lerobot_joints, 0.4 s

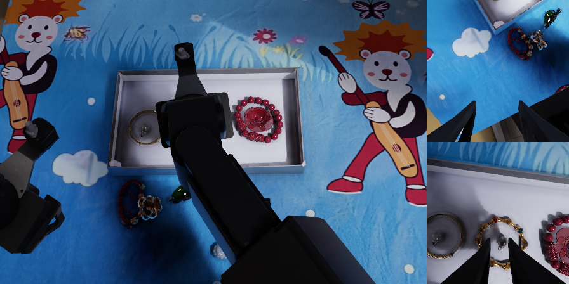R joints -52 -8 49 -37 -37 -23 51, 634 23 33, 49 10 -87, 20 -98 0, 21. L joints 67 -47 -90 103 78 28 -61, 450 201 119, 22 -12 -97, -49 -87 0, 52. Camera 292 -60 681, 42 7 -90, 6 -100 -5
{"right_j1.pos": -52.1, "right_j2.pos": -7.8, "right_j3.pos": 49.4, "right_j4.pos": -36.9, "right_j5.pos": -37.0, "right_j6.pos": -22.7, "right_j7.pos": 51.5, "right_grip.pos": 21, "left_j1.pos": 67.5, "left_j2.pos": -47.1, "left_j3.pos": -89.9, "left_j4.pos": 102.9, "left_j5.pos": 77.8, "left_j6.pos": 27.8, "left_j7.pos": -61.1, "left_grip.pos": 52}

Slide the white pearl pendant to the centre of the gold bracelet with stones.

{"right_j1.pos": -46.5, "right_j2.pos": 4.2, "right_j3.pos": 50.0, "right_j4.pos": -62.6, "right_j5.pos": -33.8, "right_j6.pos": -28.7, "right_j7.pos": 58.3, "right_grip.pos": 32, "left_j1.pos": 67.5, "left_j2.pos": -47.1, "left_j3.pos": -89.9, "left_j4.pos": 102.9, "left_j5.pos": 77.8, "left_j6.pos": 27.8, "left_j7.pos": -61.1, "left_grip.pos": 52}
